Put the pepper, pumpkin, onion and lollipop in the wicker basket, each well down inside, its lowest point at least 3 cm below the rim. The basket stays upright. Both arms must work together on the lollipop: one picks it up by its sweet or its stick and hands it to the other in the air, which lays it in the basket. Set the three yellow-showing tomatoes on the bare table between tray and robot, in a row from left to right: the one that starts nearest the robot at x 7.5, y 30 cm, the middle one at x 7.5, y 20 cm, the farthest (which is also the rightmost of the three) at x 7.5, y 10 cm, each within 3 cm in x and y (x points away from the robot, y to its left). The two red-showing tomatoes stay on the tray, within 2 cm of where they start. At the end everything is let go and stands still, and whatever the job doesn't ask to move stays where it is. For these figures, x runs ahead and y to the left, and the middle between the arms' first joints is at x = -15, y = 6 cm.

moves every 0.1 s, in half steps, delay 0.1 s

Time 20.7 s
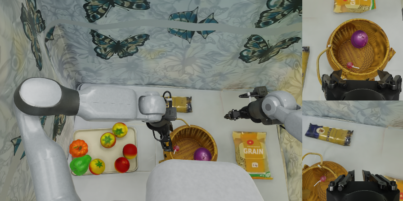C563 R587770365473593526595522523022e642653274 L526774340534594492501492400088e427659331

L373510500494454513500e433454452
L373514502496456513500e439460453
L377518502496456513500
L381522499493454511500
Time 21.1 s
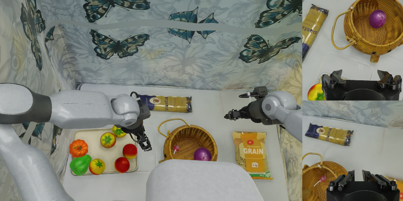C563 R587770365473593526595522523022e642653274 L501776342528596499535489407088e413652322

L387524499493454511500e452486458
L389526502494454513500e465480462
L389526502494454513500
L389526502493454511500
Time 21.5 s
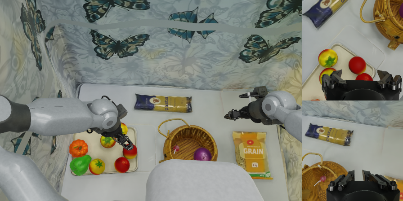C563 R587770365473593526595522523022e642653274 L478781342520598502565489425088e402650313

L389526502493454511500
L388524507496452513500e482480472
L388524507496452513500e493474479
L382526507494454513500
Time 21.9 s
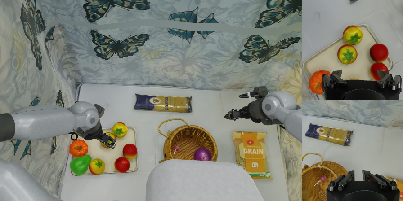C563 R587770365473593526595522523022e642653274 L457786343512599503587491452088e395650306

L380528506494452513500
L388532507495458511500e495494491
L398534505495462511500e506492501
L416528505497472510500
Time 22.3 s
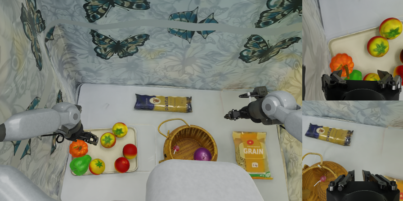C563 R587770365473593526595522523022e642653274 L435792344504600501598496482088e393649303

L438524504499482506500
L467516496496490503500e511496511
L485508496e516490512
L496500499
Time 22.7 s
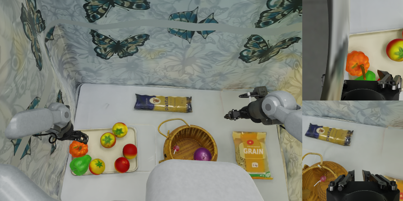C563 R587770365473593526595522523022e642653274 L425795345501600500600499494088e393649303

L496500497
L496500497
L496500497
hold
hold
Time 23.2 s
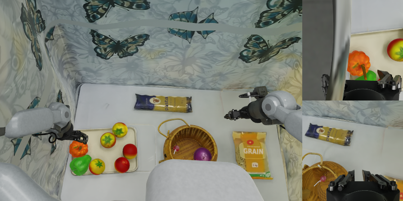C563 R587770365473593526595522523022e642653274 L425796345500600500600500494088e394648304

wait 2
L498514502500510500500
L497528504500520500500
L497544504500518500500e531512540
L497550506500516500500e538514547
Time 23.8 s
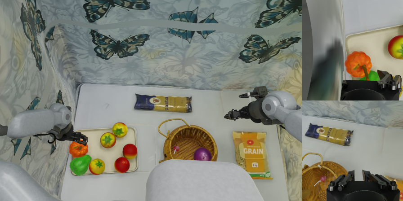C563 R587770365473593526595522523022e642653274 L424799345500600500599500485088e395650306

L490546501500510502500
L492540497
L498536498e522520527
L502536502e526518531
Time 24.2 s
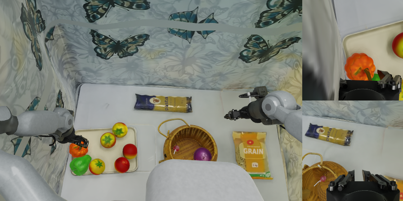C563 R587770365473593526595522523022e642653274 L423808346500600501598500480088e400654313

L498534500
L496534497
L500520500498500500460
L502508502500500500460
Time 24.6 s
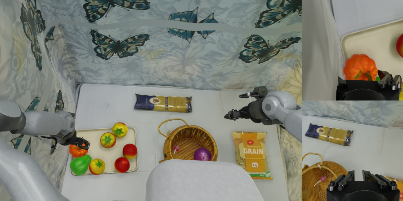C563 R587770365473593526595522523022e642653274 L423814345500600500598500480085e404657317

L503502504500500500460
L502502502500500500460e511498507
L502502500500500498460e509498507
hold
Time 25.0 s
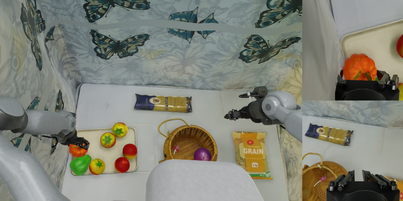C563 R587770365473593526595522523022e642653274 L423814346499600500598501480080e405657318

hold
hold
hold
L504474499
L506446499502500500490
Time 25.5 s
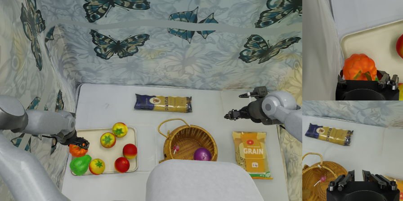C563 R587770365473593526595522523022e642653274 L423814346500600500598500480080e405656317

L516410502506500499490
L528390496506500497490
L559390492507502495490
L584398491512504496490
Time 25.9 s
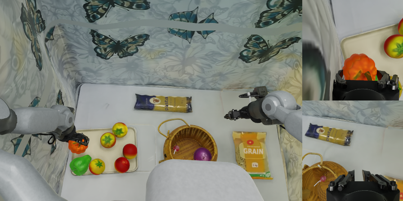C563 R587770365473593526595522523022e642653274 L428796346501600504598500480080e403643311

L611424483511506494490
L629446485513506494490
L637462480511506494490
L639468480511508494490
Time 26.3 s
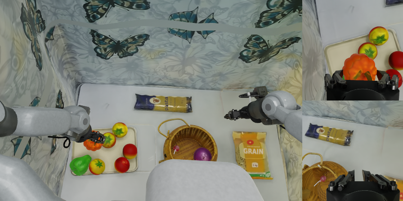C563 R587770365473593526595522523022e642653274 L450782344504599513598499478080e407634307

L637472480513508494490e526510529
L636474478511506494490e523524533
L638474478511506492490
L639472482513508494490
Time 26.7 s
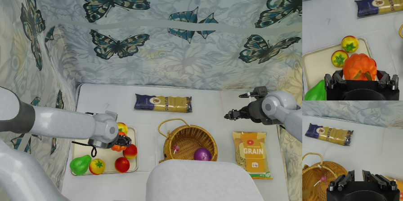C563 R587770365473593526595522523022e642653274 L477776342508597522597498475080e414635314

L636476478511506494490e549544554
L639480480511506494490e542566559
L642486477509506493490
L643488481509506495490
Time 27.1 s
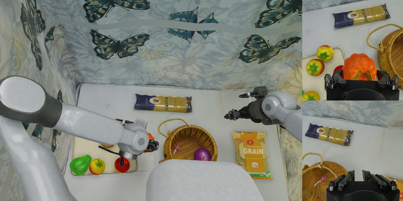C563 R587770365473593526595522523022e642653274 L504772338511594531596498472080e426643325

L637494486511504494490e586580555
L638498488511504494490e577604550
L637516486505502493490
L635522496507504495490
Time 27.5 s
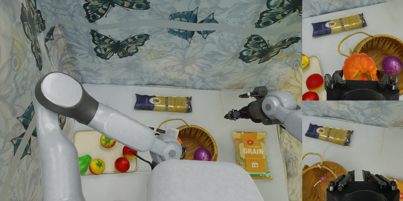C563 R587770365473593526595522523022e642653274 L531771335515591538595497469080e445658335

L595550518506502497490e565606520
L569572531e530632514
L537596536
L528592543
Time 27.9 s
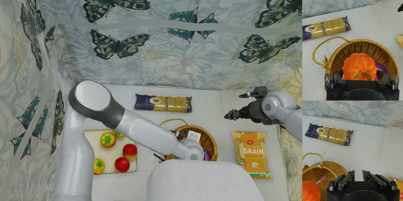C563 R587770365473593526595522523022e642653274 L550782339518590540594496467080e458677338

L512596547e499606492
L512598547e492620487
L510588533
L514568532
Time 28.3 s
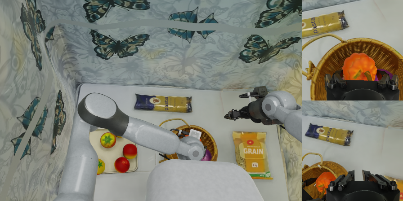C563 R587770365473593526595522523022e642653274 L553801347518590540594496467080e460696337

L512552527e502566482
L505546522e491570479
L501526510
L501506506
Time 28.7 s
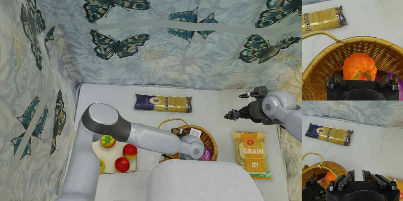C563 R587770365473593526595522523022e642653274 L555812352517590540594496467080e460707334

L503498504
hold
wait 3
L500498500502500500514
L500498500502500500511
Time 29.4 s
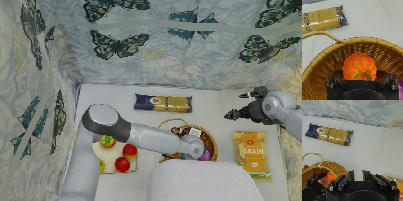C563 R587770365473593526595522523022e642653274 L555812352517590540595496468080e460708334

L494474487500500500509
L489450477e467512496
L489414465e457506498
L485398446
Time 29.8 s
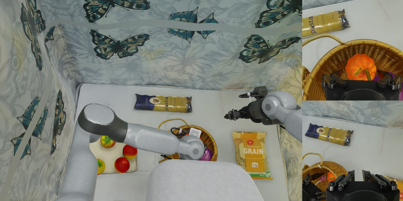C563 R587770365473593526595522523022e642653274 L553805350516590541595498468088e457707334

L486380439
L483374444
L449394450498506500500
L418416456496510503500
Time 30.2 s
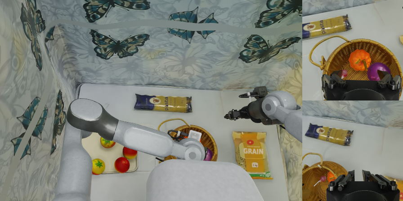C563 R587770365473593526595522523022e642653274 L548783339517590540595497468088e448700335

L383454473493514507500
L374480478491518507500e374426478
L365498485491514507500e370426465
L363500486491516509500
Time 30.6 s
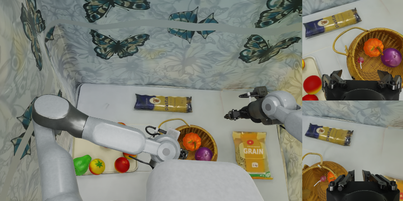C563 R587770365473593526595522523022e642653274 L525775334516593533591498459088e426690332

L362508482489516509500
L365512483489514509500
L363518484489514509500
L365520485489516509500
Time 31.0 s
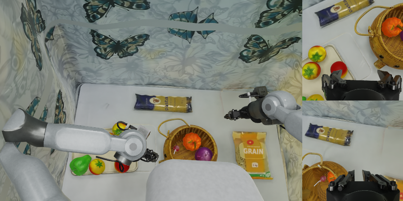C563 R587770365473593526595522523022e642653274 L497777331513596523585501448088e401681318

L365524485489516509500
L367526485489514509500
L367526485487514510500e491338461
L352524493490516513500e512334468
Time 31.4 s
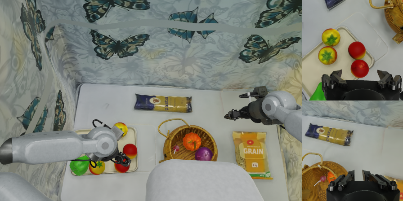C563 R587770365473593526595522523022e642653274 L472782327511598513578500437088e385672300

L336528493490516515500e511372460
L340528493490514515500
L366530491489510511500
L384534491491508509500e506470487
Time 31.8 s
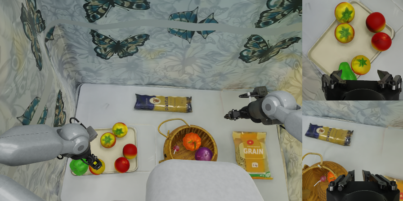C563 R587770365473593526595522523022e642653274 L443787325504600505569501427088e386650294

L411530496495506507500e519466510
L433524497497504504500
L466512498
L488504500e511490511
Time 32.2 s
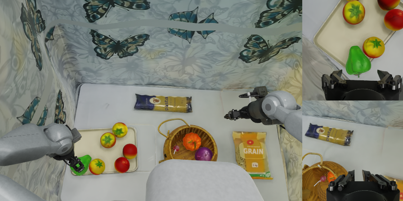C563 R587770365473593526595522523022e642653274 L427793324501600500565500424088e388645293

Le511492511
hold
hold
hold
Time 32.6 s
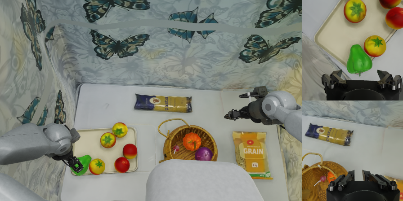C563 R587770365473593526595522523022e642653274 L427793324501600500566500424088e389645295

L503522504500494502500
L509542507500490502500
L510552503498492500500e532522560
L508552503500494498500e543514563
L496544503
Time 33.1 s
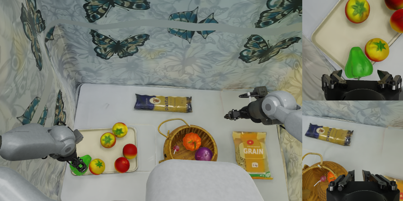C563 R587770365473593526595522523022e642653274 L429801325501600501570500428088e392649301

L495538495
L500534502e525518535
L502534502e527516537
L496532499
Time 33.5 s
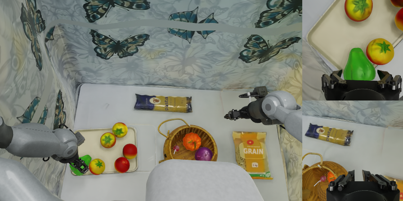C563 R587770365473593526595522523022e642653274 L429808325501600501570500429088e396652308

L497532496
L502518502500500500460
L502506502500500500460
L503500504500500500460e511496511
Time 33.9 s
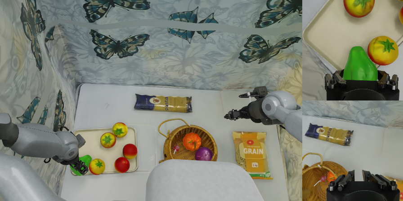C563 R587770365473593526595522523022e642653274 L428813324500600500570500429078e398656312

L503500504500500500460e511496511
L503500504500500500460
L502502502500500500460
hold
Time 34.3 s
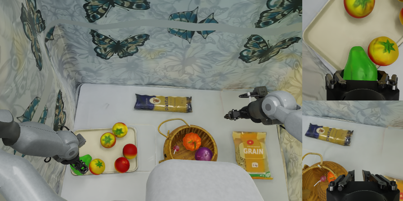C563 R587770365473593526595522523022e642653274 L428813325500600500571500429077e399654312

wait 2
L504474499
L508446501
L522412501499500496490
L534392498497500494490
L563392500497502492490
